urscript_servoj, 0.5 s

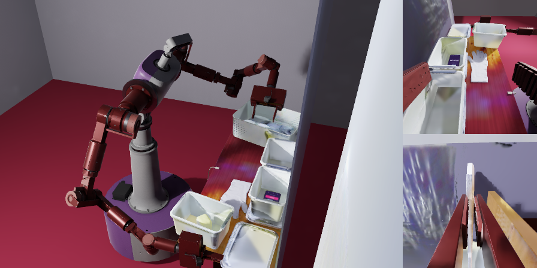R joints 110 -58 -69 -79 141 24 -18, 617 -683 69, 100 -2 1, 1 0 -100, 6. L joints -11 83 -45 -73 -94 74 37, 656 -14 310, -3 -87 -49, -100 3 0, 90. Base. Head -18 51. Camera 825 -1640 1311, -23 79 -56, 96 28 0
servoj([1.9150, -1.0139, -1.2046, -1.3722, 2.4522, 0.4195, -0.3221]) # right
rq_move(239) # right
servoj([-0.1936, 1.4568, -0.7854, -1.2684, -1.6369, 1.2942, 0.6444]) # left
rq_move(5) # left
set_base([0.000, 0.000, 0.0000])
set_head([-0.3227, 0.8862])

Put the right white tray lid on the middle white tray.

servoj([1.7678, -0.6730, -1.2417, -1.6573, 2.4851, 0.1173, 0.0237]) # right
rq_move(255) # right
rq_move(4) # left
set_base([0.000, 0.000, -0.0007])
set_head([-0.3230, 0.8845])
